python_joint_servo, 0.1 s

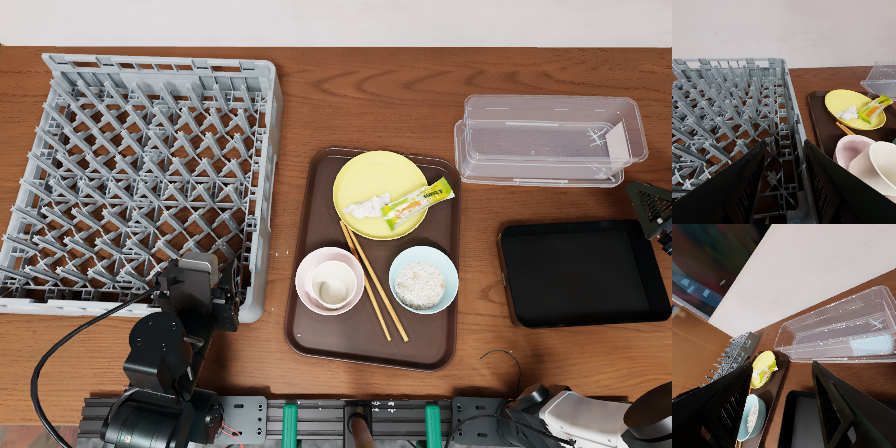R joints -52 88 57 -30 -75 -19, 315 -399 223, 84 49 -23, 25 -73 -64, 62. L joints -12 10 12 -25 -1 -3, 223 212 161, 91 -14 -38, -14 -99 3, 37. Camera 63 34 791, 34 1 -94, 0 -100 -1
right.servo_j([-0.908, 1.536, 0.999, -0.528, -1.310, -0.340])
right.gripper.move(0.062)
left.servo_j([-0.202, 0.170, 0.207, -0.435, -0.025, -0.045])
left.gripper.move(0.037)

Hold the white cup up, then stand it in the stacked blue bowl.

right.servo_j([-0.785, 1.329, 0.798, -0.308, -1.070, 0.112])
left.servo_j([-0.320, 0.279, 0.313, -0.506, -0.063, -0.043])
left.gripper.move(0.036)
